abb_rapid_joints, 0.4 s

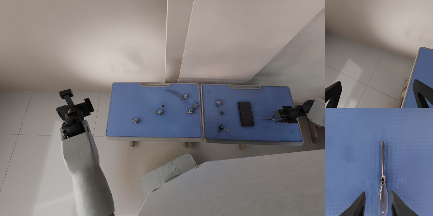R joints 28 -51 2 47 17 30 43, 122 -720 30, 9 24 -97, 93 -36 0, 32. L joints -5 8 -1 -96 -1 39 1, 606 273 267, 79 6 -60, -4 -99 -14, 89. Torso joints -47. Base. Head -26 70. Camera 180 29 975, 31 -15 -94, -43 -90 0
T_ROB_R: MoveAbsJ [27.6,-51.4,2.2,46.6,16.7,30.3,43.1], vmax, fine, tool0;
T_ROB_R: g_MoveTo 32.2;
T_ROB_L: MoveAbsJ [-4.7,8.2,-1.1,-96.4,-0.7,39.1,0.6], vmax, fine, tool0;
T_ROB_L: g_MoveTo 89.2;
Set_torso [-47.4];
Set_base [0.0,0.0,0.0];
Set_head [-26.0,70.2];

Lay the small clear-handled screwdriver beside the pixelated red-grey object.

T_ROB_R: MoveAbsJ [24.9,-50.7,3.5,43.4,17.9,31.7,42.8], vmax, fine, tool0;
T_ROB_R: g_MoveTo 32.3;
Set_base [-0.1,0.0,0.0];
